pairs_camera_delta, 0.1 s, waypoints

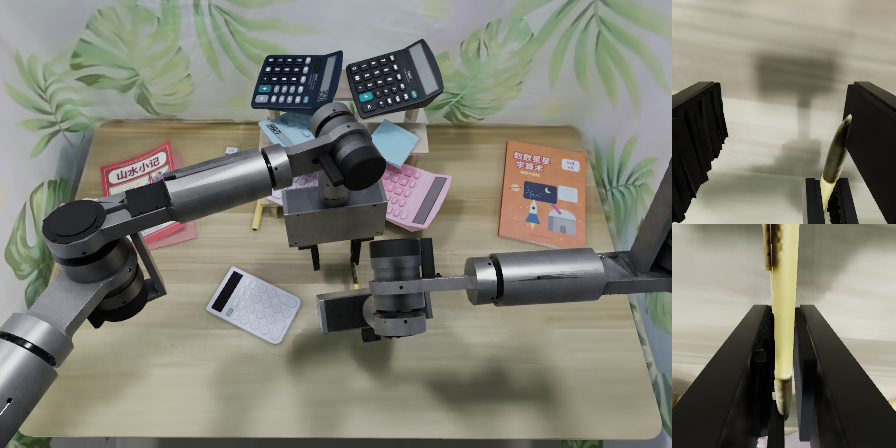R 37 120 761, -9 7 99, -99 12 -10, 9. L -1 54 782, 1 57 82, 99 -13 8, 56. Camera 779, 1 -46 -89

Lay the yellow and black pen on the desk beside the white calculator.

R: position x=+8 y=+1 z=+0 rotation rx=+0.0 ry=-0.8 rz=-1.5 grip=-9 | L: position x=+1 y=+2 z=-1 rotation rx=-0.6 ry=+0.7 rz=+0.5 grip=-1
